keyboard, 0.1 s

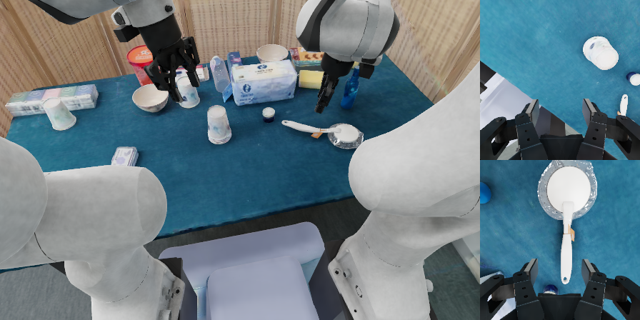R 209 537 644, -12 99 4, -29 1 -96, 55. L -135 408 543, 23 96 -13, 51 0 86, 55. Camera 664, -2 78 63, 100 3 0

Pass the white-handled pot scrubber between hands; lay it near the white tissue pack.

R> x1
